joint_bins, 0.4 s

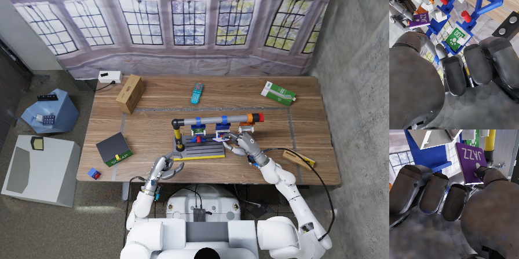R joints -72 -46 -8 -106 -26 44 -20, 424 -78 291, 25 93 -28, -84 6 -55, 3, tips -45 -154 233, -44 -165 232, -21 -141 139, -5 -146 136, 10 -155 126. L joints 103 13 -9 -128 8 -27 -11, 337 112 258, 29 -93 -22, 96 29 6, 18, tips -44 149 225, -44 175 224, -19 148 133, 3 148 132, 18 157 122. Camera -38 34 1387, 43 1 -90, -1 -100 -2

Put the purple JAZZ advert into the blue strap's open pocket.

127 126 133 128 121 125 126 0 128 128 128 128 128 128 128 128 128 128 128 128 128 128 128 128 128 128 128 128 128 128 55 128 128 128 128 128 128 128 128 128 128 128 128 128 128 128
